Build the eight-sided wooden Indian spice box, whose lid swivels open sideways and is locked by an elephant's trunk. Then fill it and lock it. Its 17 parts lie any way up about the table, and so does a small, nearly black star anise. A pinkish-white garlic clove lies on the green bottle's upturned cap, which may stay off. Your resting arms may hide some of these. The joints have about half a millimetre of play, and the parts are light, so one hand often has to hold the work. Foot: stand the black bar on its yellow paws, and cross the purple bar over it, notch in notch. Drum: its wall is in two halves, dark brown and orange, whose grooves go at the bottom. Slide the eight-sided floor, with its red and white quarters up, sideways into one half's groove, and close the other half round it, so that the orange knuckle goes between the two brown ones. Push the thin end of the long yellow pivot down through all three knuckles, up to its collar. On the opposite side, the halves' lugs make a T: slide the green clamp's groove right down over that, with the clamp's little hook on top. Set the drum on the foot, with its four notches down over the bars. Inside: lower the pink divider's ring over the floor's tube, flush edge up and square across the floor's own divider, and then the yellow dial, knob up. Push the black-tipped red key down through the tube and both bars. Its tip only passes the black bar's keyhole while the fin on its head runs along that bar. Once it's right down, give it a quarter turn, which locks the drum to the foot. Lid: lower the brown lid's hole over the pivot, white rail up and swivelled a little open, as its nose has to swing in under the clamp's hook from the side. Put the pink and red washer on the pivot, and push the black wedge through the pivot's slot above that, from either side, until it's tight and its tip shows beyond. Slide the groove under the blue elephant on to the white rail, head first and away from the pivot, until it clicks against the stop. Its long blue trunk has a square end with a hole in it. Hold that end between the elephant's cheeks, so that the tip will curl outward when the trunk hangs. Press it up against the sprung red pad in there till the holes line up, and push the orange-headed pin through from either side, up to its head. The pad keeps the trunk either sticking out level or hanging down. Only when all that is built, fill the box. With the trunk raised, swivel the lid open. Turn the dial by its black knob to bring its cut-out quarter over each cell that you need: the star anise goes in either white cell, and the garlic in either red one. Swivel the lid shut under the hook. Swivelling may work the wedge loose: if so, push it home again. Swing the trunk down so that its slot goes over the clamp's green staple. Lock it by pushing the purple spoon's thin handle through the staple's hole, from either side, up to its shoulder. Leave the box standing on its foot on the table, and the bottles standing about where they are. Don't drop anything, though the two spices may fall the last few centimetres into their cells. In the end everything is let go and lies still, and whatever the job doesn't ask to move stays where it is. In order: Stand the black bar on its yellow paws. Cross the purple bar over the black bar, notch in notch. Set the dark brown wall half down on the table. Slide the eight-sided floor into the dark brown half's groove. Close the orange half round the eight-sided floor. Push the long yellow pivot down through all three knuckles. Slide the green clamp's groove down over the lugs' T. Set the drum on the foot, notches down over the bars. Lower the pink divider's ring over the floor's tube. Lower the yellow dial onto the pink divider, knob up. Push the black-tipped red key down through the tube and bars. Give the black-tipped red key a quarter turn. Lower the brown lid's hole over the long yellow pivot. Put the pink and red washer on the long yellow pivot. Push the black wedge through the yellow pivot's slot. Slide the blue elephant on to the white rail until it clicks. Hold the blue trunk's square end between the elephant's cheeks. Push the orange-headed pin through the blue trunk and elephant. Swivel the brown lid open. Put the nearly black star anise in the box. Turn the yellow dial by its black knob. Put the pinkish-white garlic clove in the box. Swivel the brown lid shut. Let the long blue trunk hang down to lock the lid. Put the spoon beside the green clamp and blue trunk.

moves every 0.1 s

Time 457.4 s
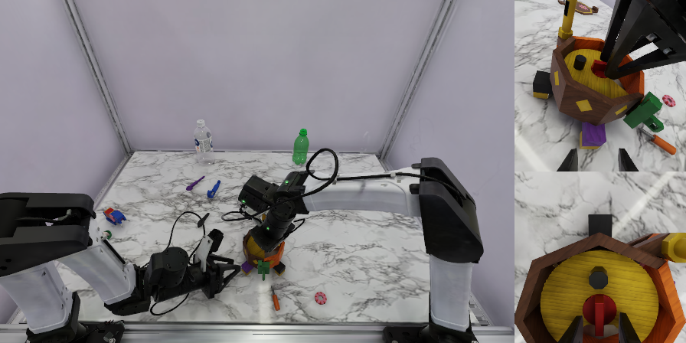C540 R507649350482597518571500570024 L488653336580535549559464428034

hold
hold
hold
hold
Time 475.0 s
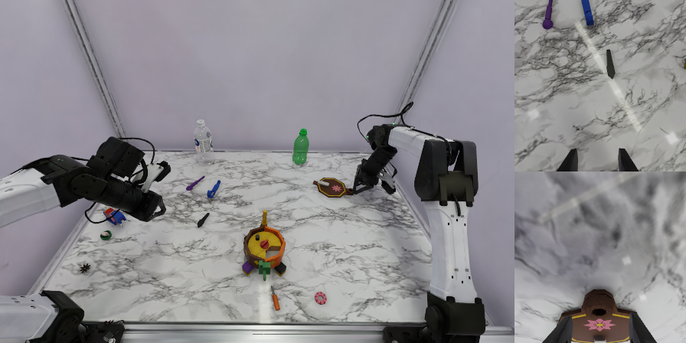C540 R593660417476597509460499408039 L437624359524584548588501453034

R493506505
R493505506
R494507504
R495508503
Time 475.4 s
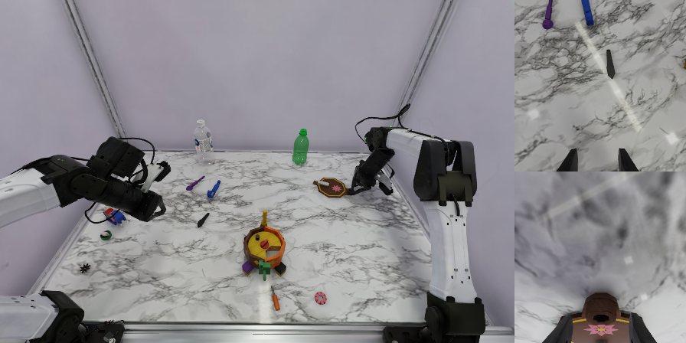C540 R592661418476596511460500408039 L437624359524584548588501453034

R495509503
R495511502
R495510501
R496509500
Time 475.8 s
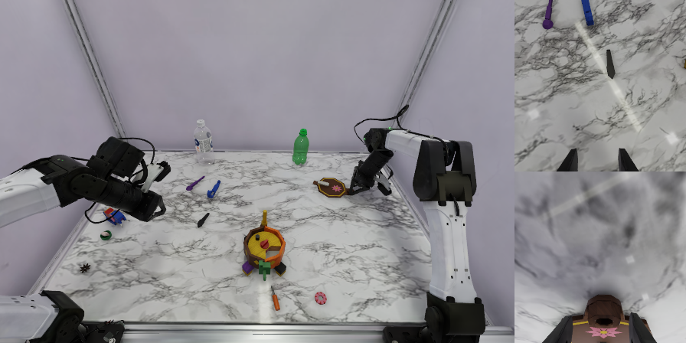C540 R591662419476596512460502408039 L437624359524584548588501453034

R497508499
R497508499
R498507498
R498506499
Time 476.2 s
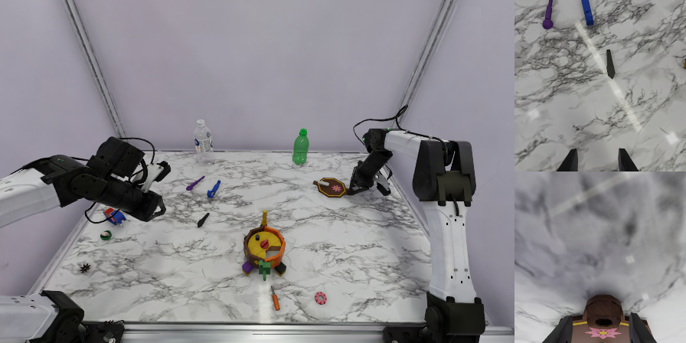C540 R590662419476596513460502408039 L437624359524584548588501453034

R499506499
R500506499
R500506499
R501504499
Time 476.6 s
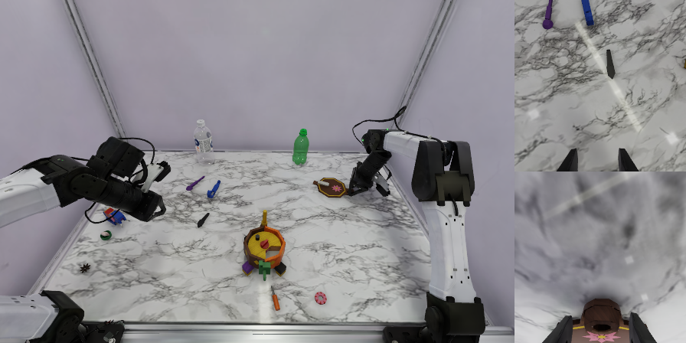C540 R590664419476596512460501408039 L437624359524584548588501453034

R500502500
hold
hold
hold
R500499500500500500474
